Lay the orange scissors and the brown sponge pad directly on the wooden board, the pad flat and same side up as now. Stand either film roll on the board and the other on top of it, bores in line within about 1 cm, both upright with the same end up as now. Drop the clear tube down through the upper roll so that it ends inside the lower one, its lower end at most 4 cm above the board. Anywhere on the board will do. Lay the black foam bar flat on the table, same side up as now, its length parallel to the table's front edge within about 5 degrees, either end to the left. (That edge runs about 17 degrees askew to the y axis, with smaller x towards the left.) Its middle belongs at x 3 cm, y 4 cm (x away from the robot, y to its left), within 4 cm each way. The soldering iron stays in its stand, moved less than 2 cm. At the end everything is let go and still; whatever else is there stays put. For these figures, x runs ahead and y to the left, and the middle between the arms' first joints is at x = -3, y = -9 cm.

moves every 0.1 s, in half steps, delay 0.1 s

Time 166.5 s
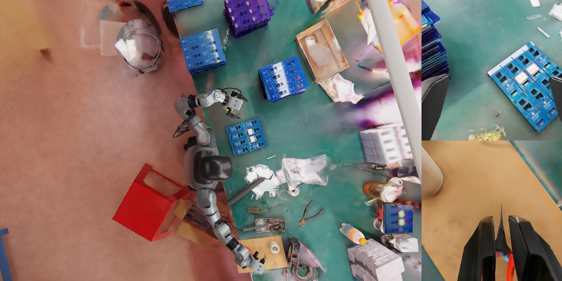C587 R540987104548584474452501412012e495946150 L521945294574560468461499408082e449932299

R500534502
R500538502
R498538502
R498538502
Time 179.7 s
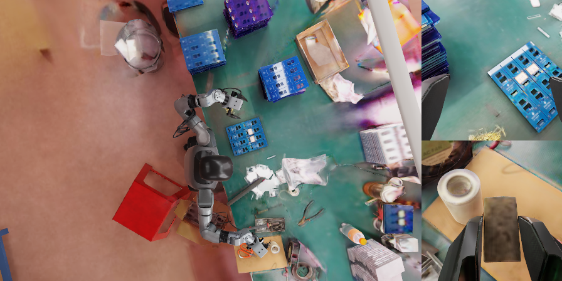C587 R548982119555563445429500430028e479951148 L521945294574560468461499408082e449932299

R498534498
R497534496
R497536496
R497528496
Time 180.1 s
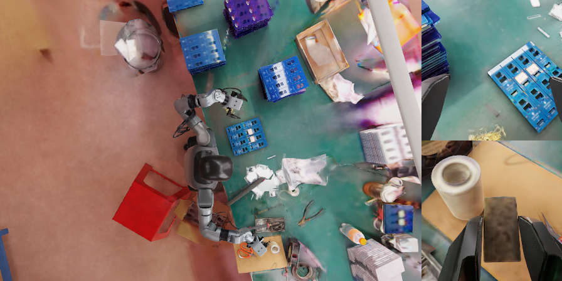C587 R548987119555563445429501430028e479953149 L521945294574560468461499408082e449932299

R498528498
R500530498
R500536498
R500534498
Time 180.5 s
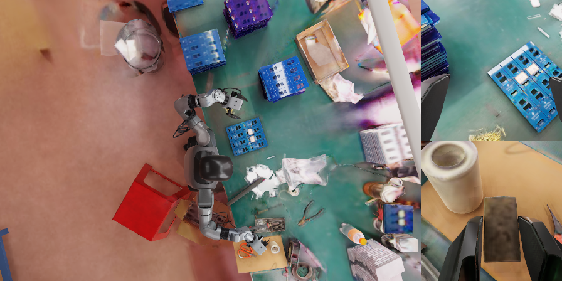C587 R548993119554563445429501430028e479956151 L521945294574560468461499408082e449932299

R500534498
R500532500
R500526500
R502518500
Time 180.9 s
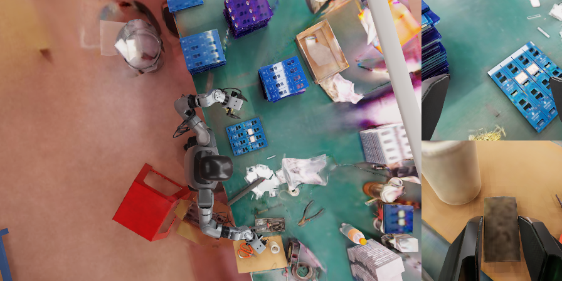C587 R547998119554563445428501430028e479958152 L521945294574560468461499408082e449932299

R502514500
R502508502
R500506502
R502502502498498500517
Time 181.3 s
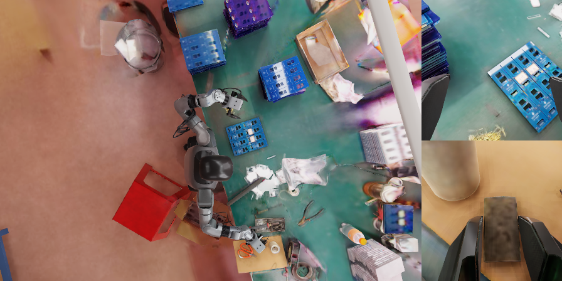C587 R547999119554563445428501430028e480959152 L521945294574560468461499408082e449932299

R500502502498498502517
R500502502498498502514
R501502504
hold
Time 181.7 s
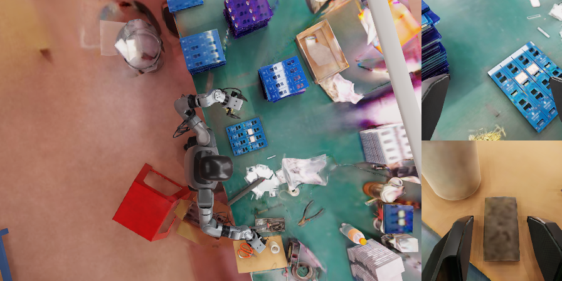C587 R547999119554563445429500430044e480959152 L521945294574560468461499408082e449932299

hold
hold
R500488502
R497476505
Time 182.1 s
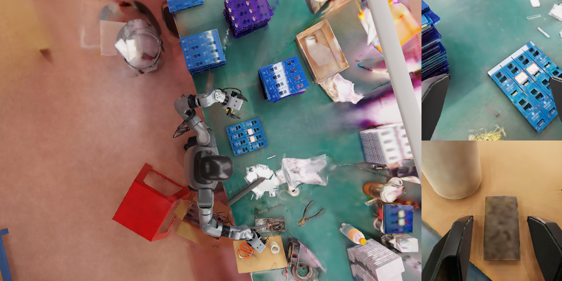C587 R548999119555563445429500429044e480958152 L521945294574560468461499408082e449932299

R497472505
R495470505502502498531
R493468505502502500531
R492466503502500500517
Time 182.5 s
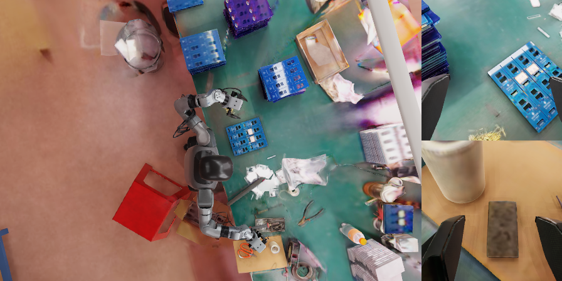C587 R547996120555563445430499429065e479957151 L521945294574560468461499408082e449932299

R492466503
R494478503
R496488501
R498496498
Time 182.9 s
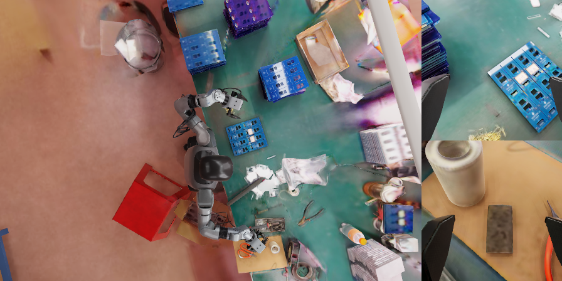C587 R547991121555563445430499428074e477955150 L521945294574560468461499408082e449932299

R497498496
R497498496
R497498496
R497498496
hold
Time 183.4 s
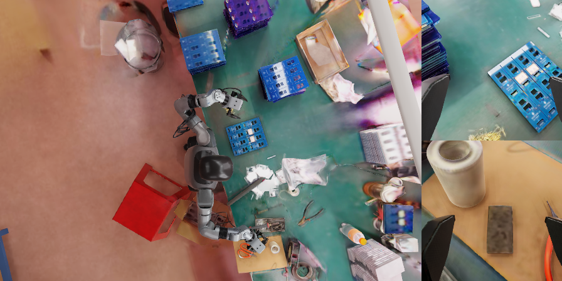C587 R547991121555563446430500429074e477955150 L521945294574560468461499408082e449932299

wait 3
R512496510497494496500e502502502
R545486542496478488500e512502502
R587472592493452479500e525500502
R617458646490428471500e537498503
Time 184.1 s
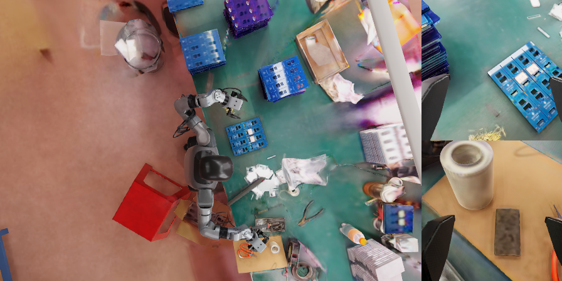C587 R550989124561560449435502424074e478955150 L521945294574560468461499408082e449932299

R619444690487410466500e541496504
R602440723486398464500e543494506
R568442737489396465500e541492506
R531450724489404469500e535492505
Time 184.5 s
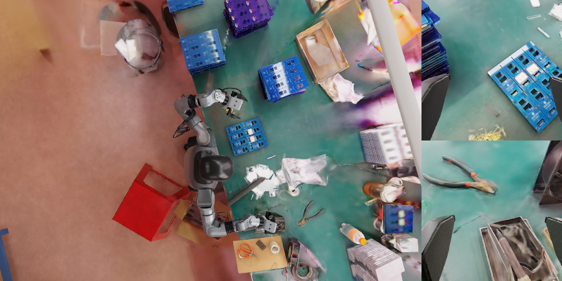C587 R571979157590542488484506401074e485954151 L521945294574560468461499408082e449932299

R504462688492420477500e529492504
R493476626494444485500e519494503
R492490566497472492500e509498503
R496494527499488494500
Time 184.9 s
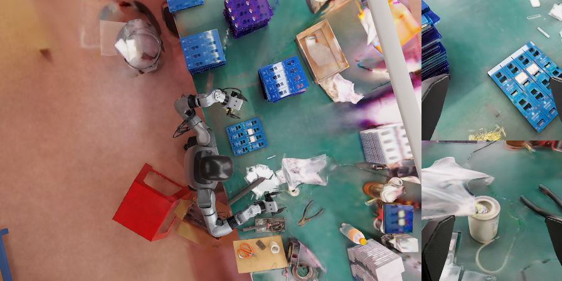C587 R573974185591531526527502404074e490953151 L521945294574560468461499408082e449932299

R500492514499494496500
R501492510
R501496508
R501494508
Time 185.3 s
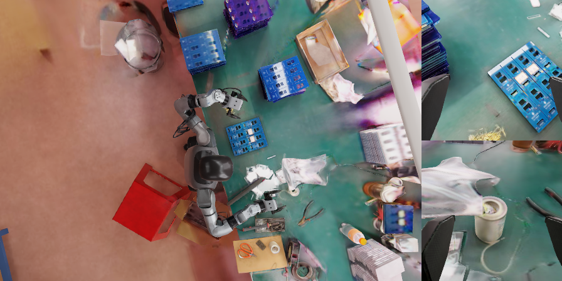C587 R572974186591530528529501404074e490953151 L521945294574560468461499408082e449932299

R501494508
R501496506
R503498504
hold
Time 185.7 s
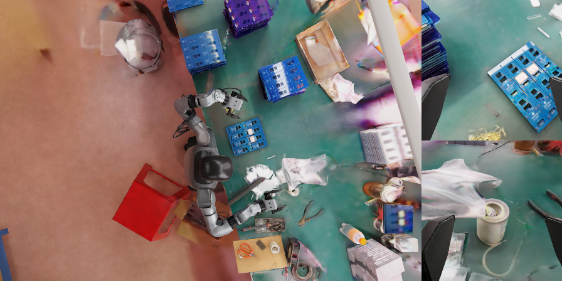C587 R573973187591530529531500405074e491953151 L521945294574560468461499408082e449932299

hold
hold
hold
R504512499
R509522503
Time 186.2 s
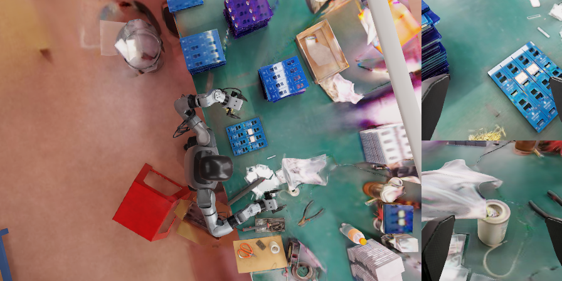C587 R573973187591530530531501405074e491954152 L521945294574560468461499408082e449932299

R513528504
R513530504
R512530502
R512530502
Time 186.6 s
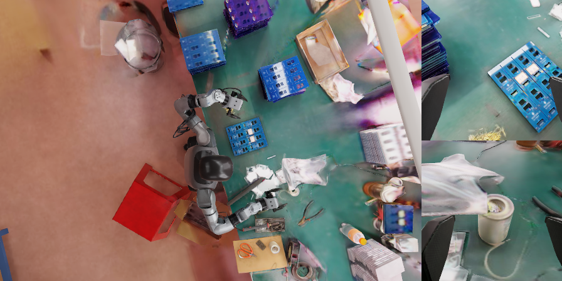C587 R575978188591530530531501405074e492956154 L521945294574560468461499408082e449932299

R512530502
R510528502
R511528504
R511528504
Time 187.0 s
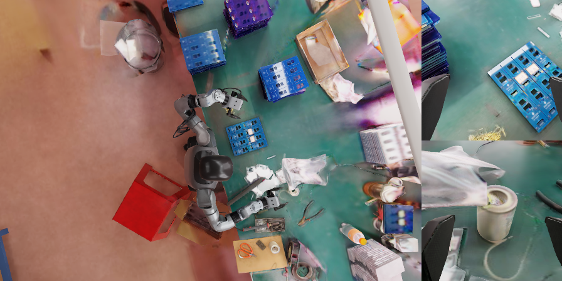C587 R577984189591530529531501405074e494959157 L521945294574560468461499408082e449932299

R513530504
R513530504
R513530506
R511530504
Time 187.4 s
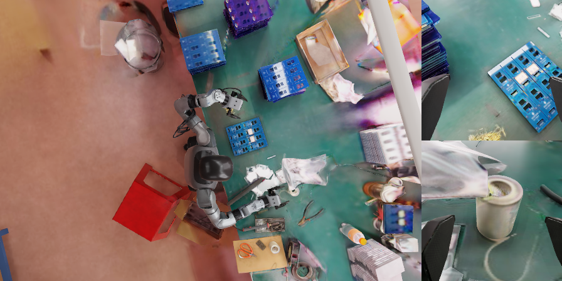C587 R579989190591530529530501405074e495962160 L521945294574560468461499408082e449932299

R511530504
R511526504
R517522508
R524518509
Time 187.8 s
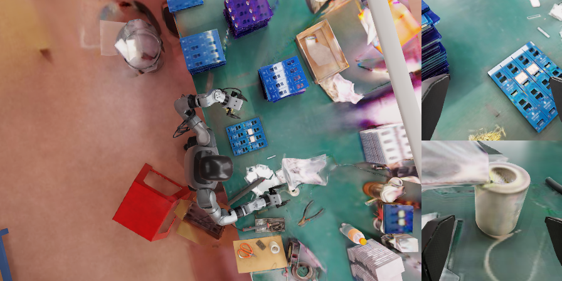C587 R581993190591530529530501405074e497964163 L521945294574560468461499408082e449932299

R526516510
R519514507
R519510507
R524506511
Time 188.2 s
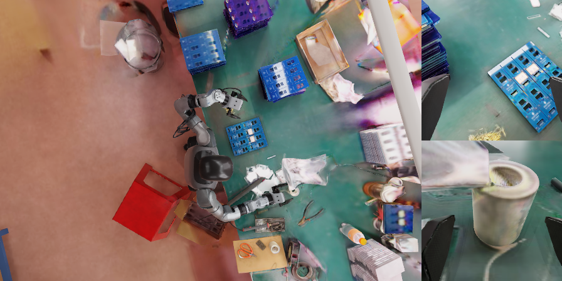C587 R585996192591529529530501405074e501964168 L521945294574560468461499408082e449932299

R528504512
R530506510
R530506510
R519504507
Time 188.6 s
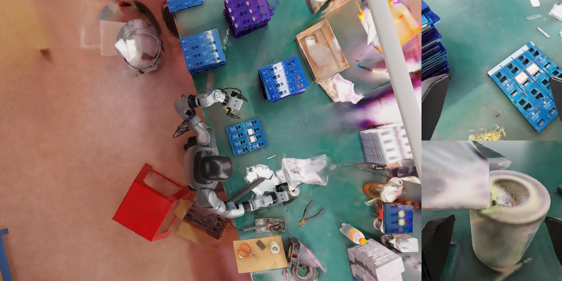C587 R591996194591529530531501405074e506964172 L521945294574560468461499408082e449932299

R512504502
R511500504
R509496507
R503496506
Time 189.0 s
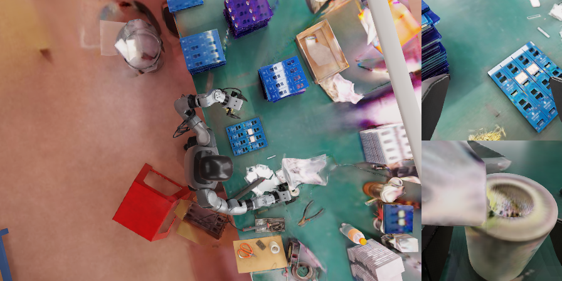C587 R593997194591530529530501405074e509963176 L521945294574560468461499408082e449932299

R501496506500498498460
R501496506500498498460
R501496506500498498460
R501496506500498498460
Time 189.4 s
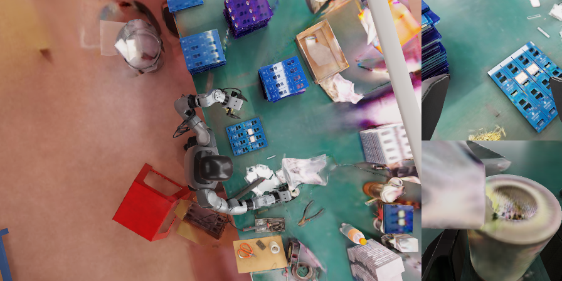C587 R593997194591530529530501405050e509963176 L521945294574560468461499408082e449932299

R501496506500498498460
R501498506500500498460
R499496492
R497494478
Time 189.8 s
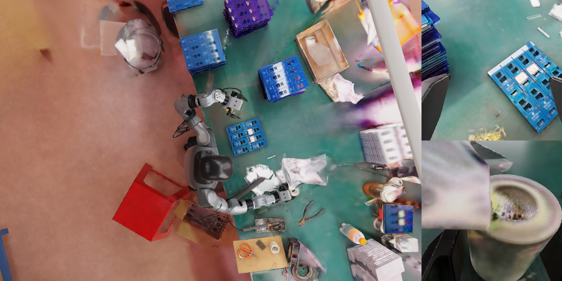C587 R593997194591529530531500405050e509963175 L521945294574560468461499408082e449932299

R494494471
R493496469
R493494467
R494494471
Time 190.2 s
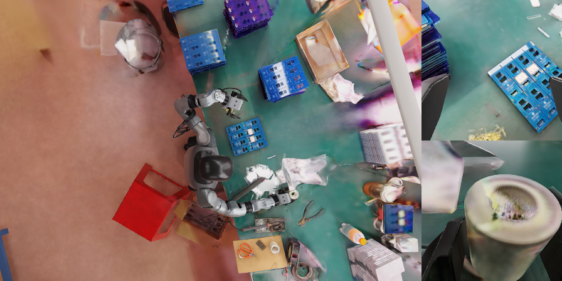C587 R592997189591530529531499405050e508962173 L521945294574560468461499408082e449932299

R496484476
R497476480
R497470480
R496478488
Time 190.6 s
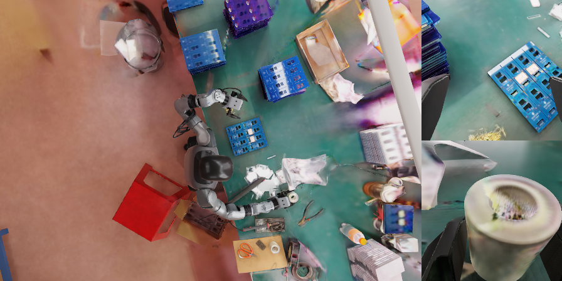C587 R591994186591530530532499405050e507961170 L521945294574560468461499408082e449932299

R499476492
R499472492
R500464490
R499464492
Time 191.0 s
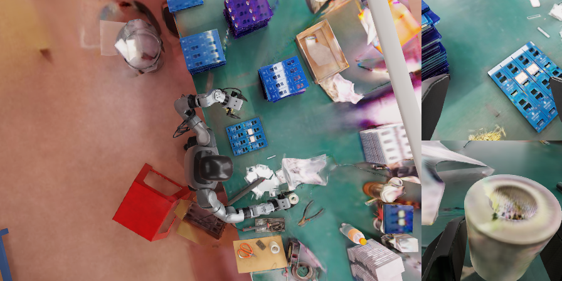C587 R591990185591530530532499405050e505960166 L521945294574560468461499408082e449932299

R499464492
R501462492
R501466492
R501478494
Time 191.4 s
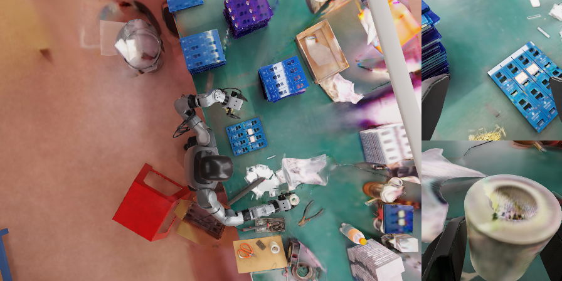C587 R591985185590530530532499405050e505958163 L521945294574560468461499408082e449932299

R503484493
R503488493
R503488491
R503488491
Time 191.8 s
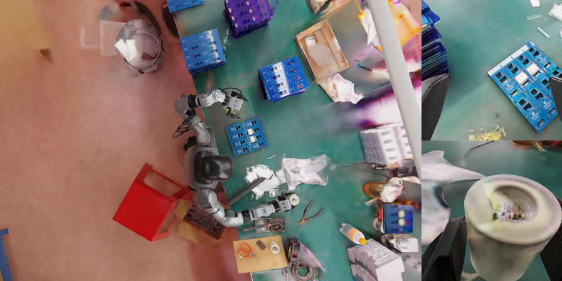C587 R591983185590530531532499405050e504957163 L521945294574560468461499408082e449932299

R503490491
R503494493
R501496496
hold
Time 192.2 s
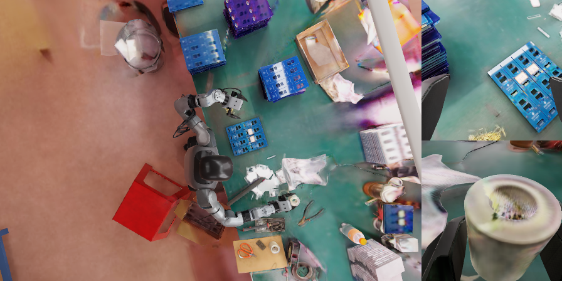C587 R591982184591529530531500405050e504957162 L521945294574560468461499408082e449932299

hold
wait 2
R498500488502504502490e495500497
R491498455506520501490e482504489
R481498412508540501490e465510479
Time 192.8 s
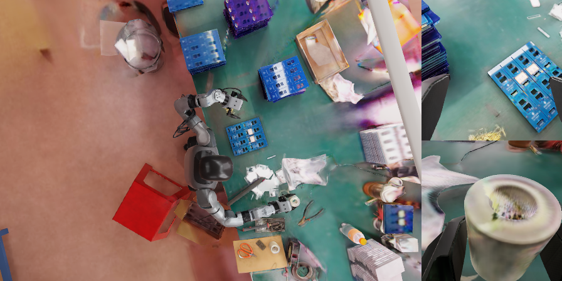C587 R591982182591529528529501404050e503957162 L521945294574560468461499408082e449932299

R465492372510556500490e449512471
R449480346508568499490e439510469
R433468334502572500490e432504468
R420458342498570498490e433498472
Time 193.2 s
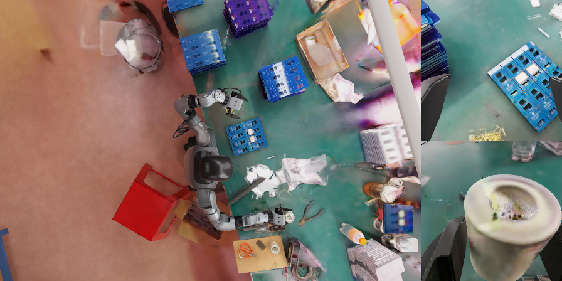C587 R583982158595531495493505400050e494959157 L521945294574560468461499408082e449932299

R417452363494562499490e438492475
R427452394491548497490e451490481
R451464432493530497490e468492489
R475480467496514499490e485496494
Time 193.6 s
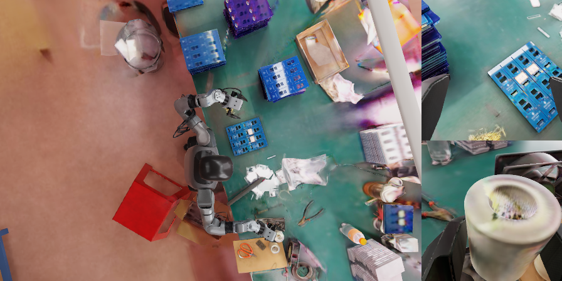C587 R569976136587530461459501409050e484958153 L521945294574560468461499408082e449932299

R490492487498506500490
R495500495
R495502495
R497502496
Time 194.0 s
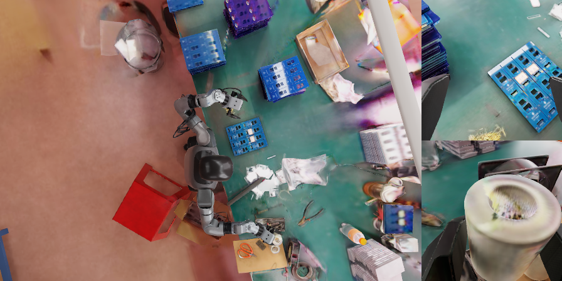C587 R568974133585529457455501411050e482958152 L521945294574560468461499408082e449932299

R497502496
R497502496
R497502496
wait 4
R500502488
R498504476
R499506466
R501504464
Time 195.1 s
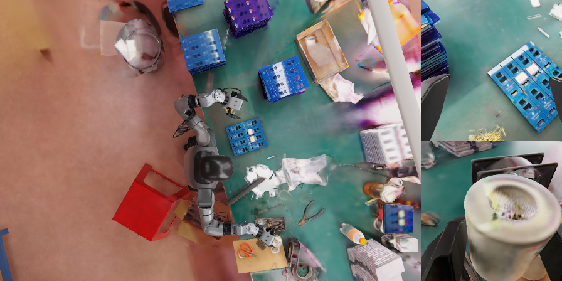C587 R567975131585530457454500411050e482957152 L521945294574560468461499408082e449932299

R500502472
R502500473
R504498471
R503498465
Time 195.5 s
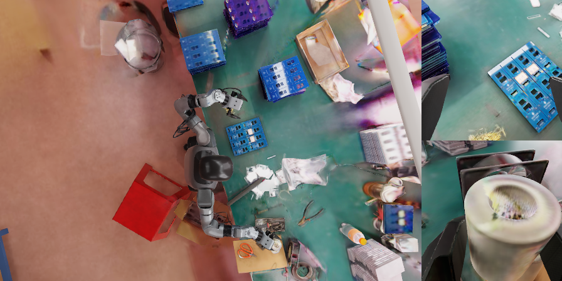C587 R567976126585531457454501411050e482957151 L521945294574560468461499408082e449932299

R501498464
R502498473
R500502474
R500504474
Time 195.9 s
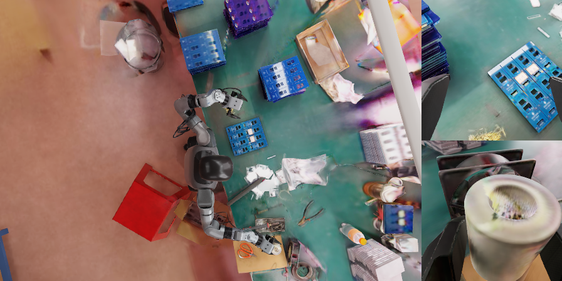C587 R567977120585531456454501411050e483956151 L521945294574560468461499408082e449932299

R498504472
R499508482
R503512491
R504508499
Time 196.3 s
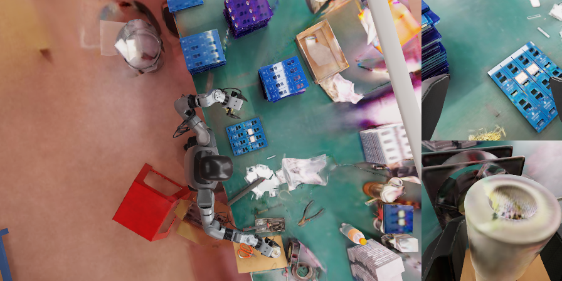C587 R566978116584530456454501411050e484956151 L521945294574560468461499408082e449932299

R503508504
R503502504498498500523
R503504504498498500523
R503506504500498500519
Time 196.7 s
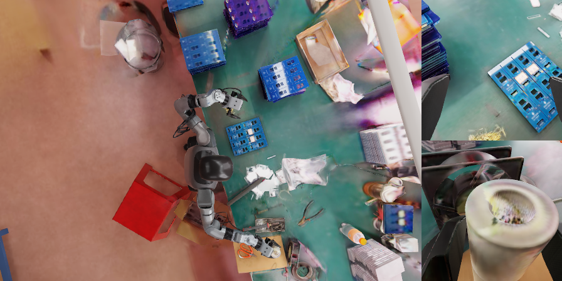C587 R566979116585529456454501411061e484956151 L521945294574560468461499408082e449932299

R501506504
R501504504
R501502504
hold
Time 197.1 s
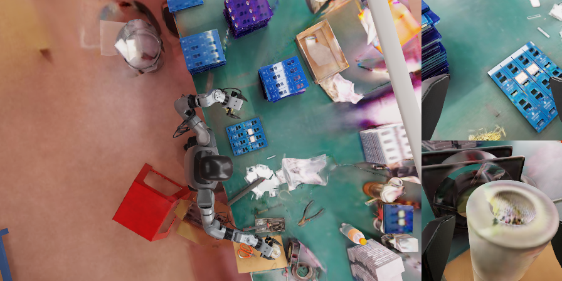C587 R566979116585529456454501411072e484956151 L521945294574560468461499408082e449932299

R493492507
R485484510
R481476511
R481466509
R481466509
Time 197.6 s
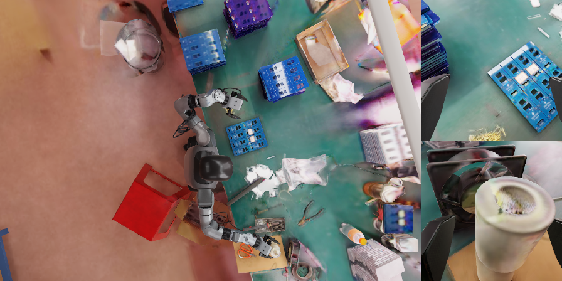C587 R564978118585530457455499411072e481956151 L521945294574560468461499408082e449932299

R481468509
R485472506
R485472506
R481470507
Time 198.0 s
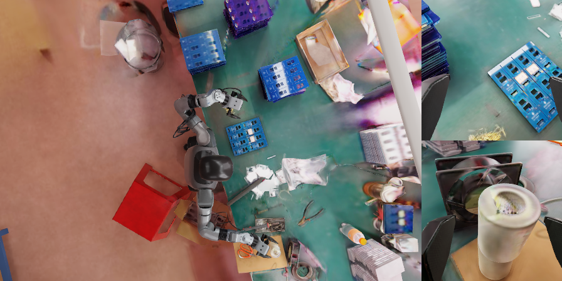C587 R561974120585530457455500410072e476954149 L521945294574560468461499408082e449932299

R479468507
R479466509
R481466509
R481466509
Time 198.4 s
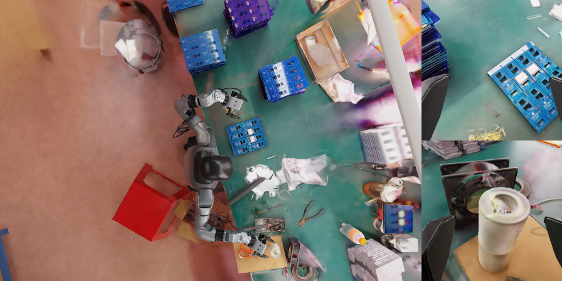C587 R557969122585530457455500411072e472951148 L521945294574560468461499408082e449932299

R482472505
R490480501
R495488497
R497494496
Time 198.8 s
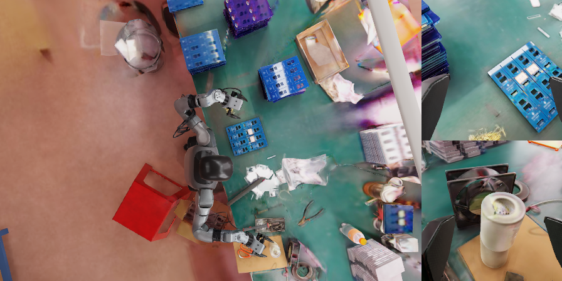C587 R555966123586529457455500410072e470950148 L521945294574560468461499408082e449932299

R497494494
R497494494
R497496494
R497498496
hold
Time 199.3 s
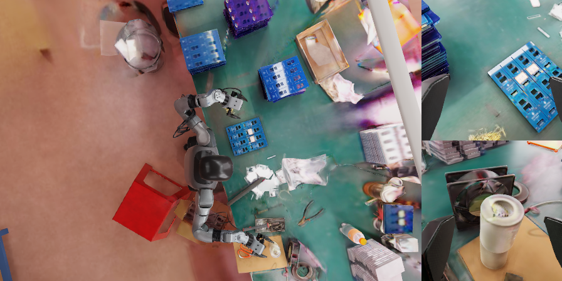C587 R555965123586529457455501411072e470950148 L521945294574560468461499408082e449932299

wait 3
R505502518496492503500e500496498
R514514567487470510500e497486494
R516538637478438517500e495472491
R498570705476408526500e492460489
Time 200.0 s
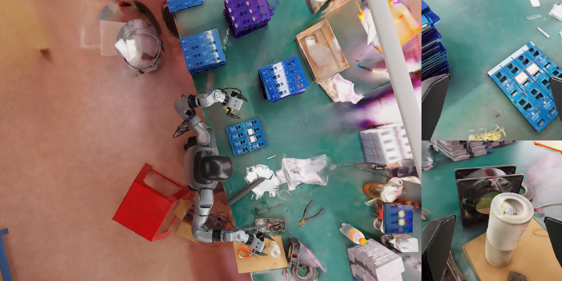C587 R556966129588531464464495407072e469948147 L521945294574560468461499408082e449932299

R456594747483390533500e493454491
R406606763498384541500e495454493
R365596745512392543500e499460494
R356568698520412537500e499466496
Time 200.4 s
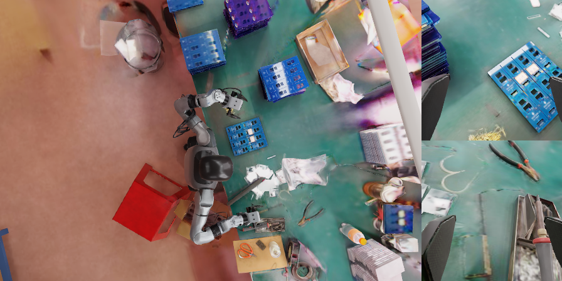C587 R547981170585549520530487406072e468939145 L521945294574560468461499408082e449932299

R388538630518444528500e500480498
R439516566512472514500e500492500
R476508526505490505500
R489506508
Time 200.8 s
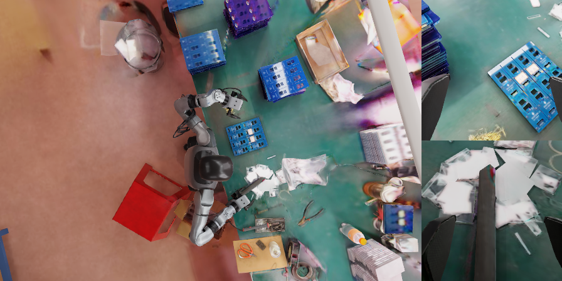C587 R531987190566556549559500419072e469935145 L521945294574560468461499408082e449932299

R493506505
R493506505
R493506505
R495502505
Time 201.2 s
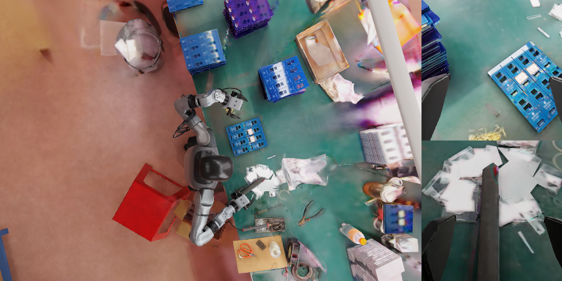C587 R530988191566557550560500420072e469935145 L521945294574560468461499408082e449932299

R498500502
hold
hold
hold
R496512501500498502476
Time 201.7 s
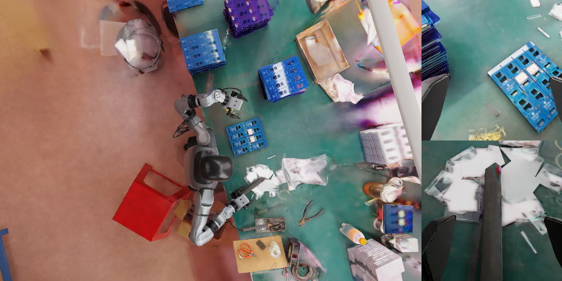C587 R530988191565557550560501420072e468935145 L521945294574560468461499408082e449932299

R492524501499496504476
R490534498497496505488
R486538498495494505500
R488528498494496503500
